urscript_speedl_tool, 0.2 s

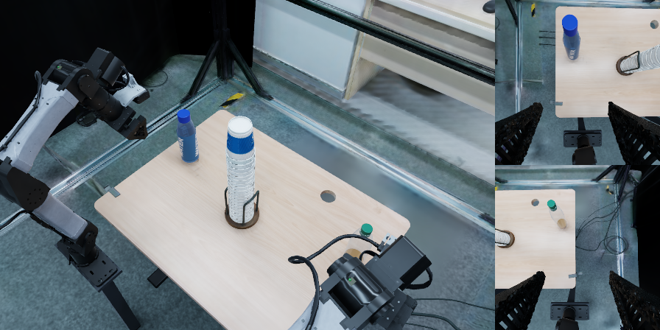R 236 711 287, 33 87 38, 75 0 -66, 94. L -303 732 745, 28 91 31, 76 -2 -65, 94. Camera 1026, 0 77 64, 100 -1 0

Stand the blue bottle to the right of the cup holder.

speedl(in_tool([0.045, 0.009, 0.015, -0.19, 0.22, 0.18]), a=5) # right
rq_move(0) # right
speedl(in_tool([0.048, 0.002, 0.017, -0.11, 0.26, 0.14]), a=5) # left
rq_move(0) # left
